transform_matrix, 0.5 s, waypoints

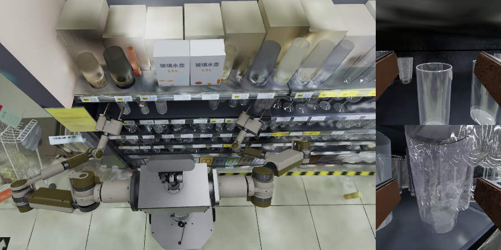R 541 -536 62, 81 -56 17, -57 -82 0, 84. L 528 363 162, 92 -30 25, -31 -95 -1, 84. Camera -161 -48 1230, 46 -2 -89, -4 -100 0
right matrix: -0.140 -0.573 0.807 0.541 0.103 -0.819 -0.564 -0.536 0.985 0.004 0.174 0.062; gripper: 0.084
left matrix: -0.237 -0.309 0.921 0.528 0.071 -0.951 -0.301 0.363 0.969 -0.006 0.247 0.162; gripper: 0.084

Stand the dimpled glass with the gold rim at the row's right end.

right matrix: -0.144 -0.568 0.810 0.567 0.097 -0.823 -0.560 -0.557 0.985 -0.002 0.174 0.063
left matrix: -0.232 -0.307 0.923 0.529 0.071 -0.952 -0.299 0.364 0.970 -0.004 0.242 0.161
